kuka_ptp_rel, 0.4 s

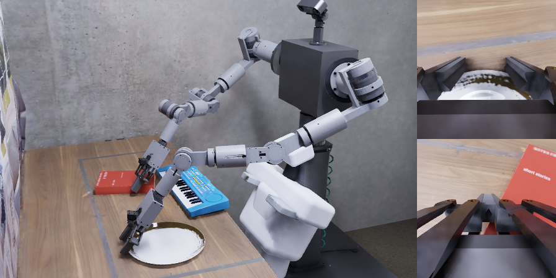R joints 155 -95 -106 -41 5 65 25, 707 -60 35, 60 13 -79, 20 -98 0, 0. L joints 25 89 -78 -24 -10 51 -17, 828 313 17, 58 -9 -81, -15 -99 1, 67. Camera 1032 1670 878, -33 -88 -34, -94 35 0

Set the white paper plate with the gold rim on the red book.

R: PTP_REL {A1 -3.57, A2 1.87, A3 3.61, A4 -7.25, A5 -1.65, A6 6.66, A7 -0.67}
L: PTP_REL {A1 2.06, A2 -0.85, A3 0.02, A4 -8.50, A5 -2.09, A6 12.53, A7 0.51}
L: GRIP(67.9)
